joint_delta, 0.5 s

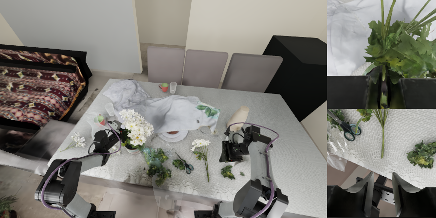R joints -27 86 76 -75 -26 -29, 244 -370 170, 28 35 -90, 10 -94 -33, 31. L joints -6 97 40 52 29 -5, 439 173 156, 81 -59 -9, -57 -81 12, 4. Camera -55 -34 893, 68 -1 -73, -1 -100 1

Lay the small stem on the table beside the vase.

R500500500500500500501 L504452527482499480496
